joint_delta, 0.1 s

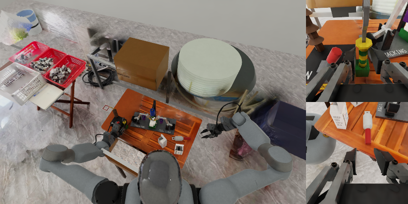R joints 32 23 -89 75 47 14 -69, 451 -307 123, -2 66 -75, 100 3 0, 35. L joints 157 27 -72 -96 -81 -34 -13, 566 273 74, 85 -40 -34, -42 -91 0, 29. Camera -110 4 1338, 57 3 -82, 3 -100 -2

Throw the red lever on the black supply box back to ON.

R500500500500500500500501 L486476508480505515506501
